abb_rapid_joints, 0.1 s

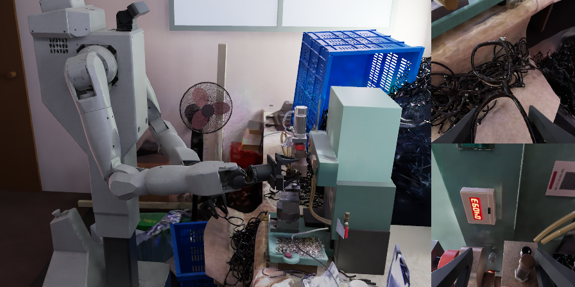R joints -14 -8 -15 87 -102 -32 -11, 751 -326 327, 95 31 6, 6 1 -100, 59. L joints 18 16 -63 -91 35 30 -21, 486 -190 62, 60 -54 -59, -67 -75 0, 50. Camera 642 -1749 927, -11 93 -34, 99 11 0
T_ROB_R: MoveAbsJ [-14.3,-7.8,-14.6,87.1,-101.8,-32.4,-11.5], vmax, fine, tool0;
T_ROB_R: g_MoveTo 59.4;
T_ROB_L: MoveAbsJ [18.0,16.0,-63.5,-90.8,34.9,29.7,-20.8], vmax, fine, tool0;
T_ROB_L: g_MoveTo 50.3;

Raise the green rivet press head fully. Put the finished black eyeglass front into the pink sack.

T_ROB_R: MoveAbsJ [-13.6,-7.9,-14.3,86.3,-101.4,-32.4,-13.3], vmax, fine, tool0;
T_ROB_R: g_MoveTo 59.9;
T_ROB_L: MoveAbsJ [17.9,14.4,-65.6,-81.7,32.9,21.9,-17.9], vmax, fine, tool0;
T_ROB_L: g_MoveTo 29.6;
